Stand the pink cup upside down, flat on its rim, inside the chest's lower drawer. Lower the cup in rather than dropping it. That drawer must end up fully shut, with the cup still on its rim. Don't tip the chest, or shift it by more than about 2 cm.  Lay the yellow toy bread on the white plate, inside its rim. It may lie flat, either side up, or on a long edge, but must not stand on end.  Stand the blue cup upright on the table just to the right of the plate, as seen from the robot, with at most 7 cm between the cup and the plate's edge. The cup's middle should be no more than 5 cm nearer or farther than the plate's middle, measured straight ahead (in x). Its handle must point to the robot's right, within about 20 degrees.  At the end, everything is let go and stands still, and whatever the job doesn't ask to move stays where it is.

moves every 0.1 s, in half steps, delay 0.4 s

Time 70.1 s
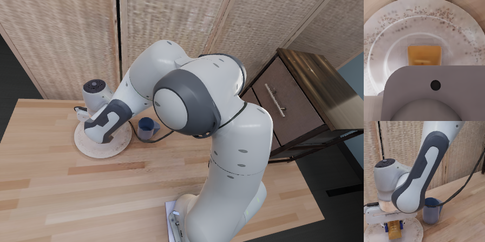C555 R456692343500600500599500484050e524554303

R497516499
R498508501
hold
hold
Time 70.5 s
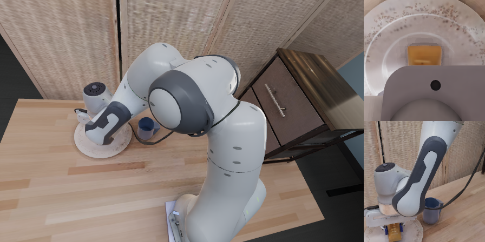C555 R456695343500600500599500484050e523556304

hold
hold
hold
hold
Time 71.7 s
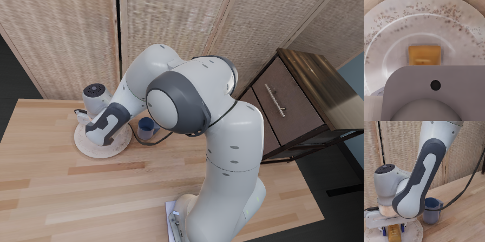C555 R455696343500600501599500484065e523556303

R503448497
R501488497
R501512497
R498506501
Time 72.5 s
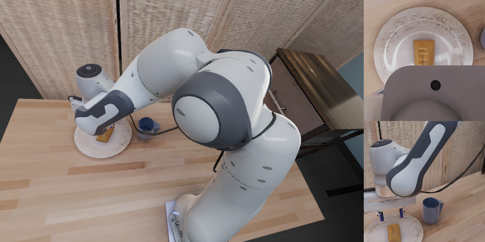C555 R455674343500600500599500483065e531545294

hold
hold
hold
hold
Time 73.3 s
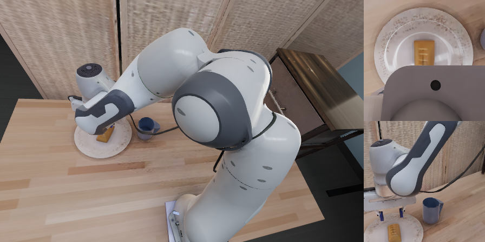C555 R455674343500600500599500484065e531545295

hold
hold
hold
hold
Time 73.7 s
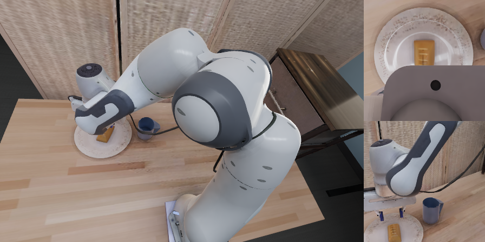C555 R455674343500600500599500484065e531545295

done
